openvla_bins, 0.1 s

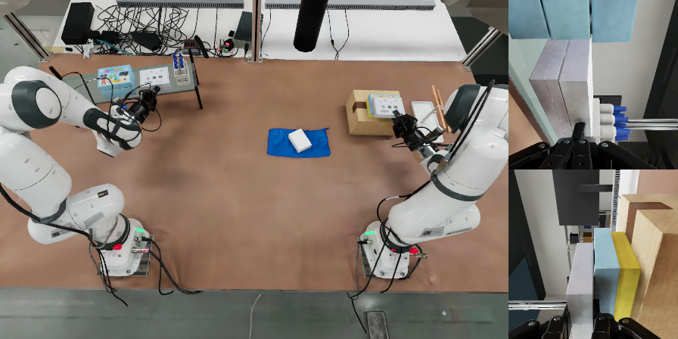R 608 -237 1184, -43 -83 36, -2 40 91, 25. L -426 -351 1196, 43 -82 37, 1 -41 -91, 0. Camera 1159, 2 -40 -91

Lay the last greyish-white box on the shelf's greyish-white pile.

124 126 121 128 127 125 0 134 133 122 128 129 131 0
